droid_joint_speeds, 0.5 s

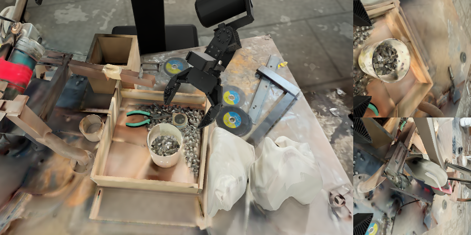R joints 62 -9 -46 -160 -29 41 29, 274 -329 243, 79 23 -56, 28 -96 2, 108. L joints -16 11 -11 -104 -20 56 -50, 563 130 134, 59 -49 -64, -64 -77 0, 108. Camera 861 120 747, -45 1 -89, 1 100 0

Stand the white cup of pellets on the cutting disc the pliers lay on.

[0.00, 0.00, 0.00, 0.00, 0.00, 0.00, 0.00, 0.00, -0.11, -0.08, -0.03, 0.30, 0.02, -0.17, 0.11, 0.00]
